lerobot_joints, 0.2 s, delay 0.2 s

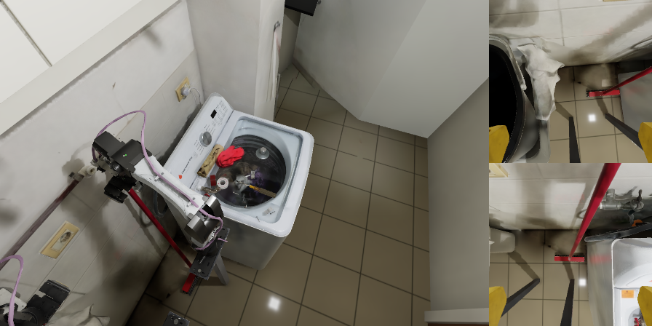R joints -12 78 98 -83 -7 -11, 279 -214 311, 47 2 -88, 1 -100 -2, 94. L joints 3 73 86 -76 5 5, 276 173 282, 47 -6 -88, -7 -100 3, 94. Camera -216 -4 1006, 20 -51 -84, -93 -37 0
{"right_j1.pos": -11.7, "right_j2.pos": 77.6, "right_j3.pos": 97.7, "right_j4.pos": -83.0, "right_j5.pos": -6.8, "right_j6.pos": -10.9, "right_grip.pos": 100, "left_j1.pos": 2.9, "left_j2.pos": 72.6, "left_j3.pos": 86.4, "left_j4.pos": -76.0, "left_j5.pos": 5.0, "left_j6.pos": 4.9, "left_grip.pos": 100}

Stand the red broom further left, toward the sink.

{"right_j1.pos": -11.7, "right_j2.pos": 77.6, "right_j3.pos": 97.7, "right_j4.pos": -83.0, "right_j5.pos": -6.8, "right_j6.pos": -10.9, "right_grip.pos": 100, "left_j1.pos": -19.5, "left_j2.pos": 66.9, "left_j3.pos": 66.5, "left_j4.pos": -48.5, "left_j5.pos": -2.2, "left_j6.pos": -9.0, "left_grip.pos": 94}
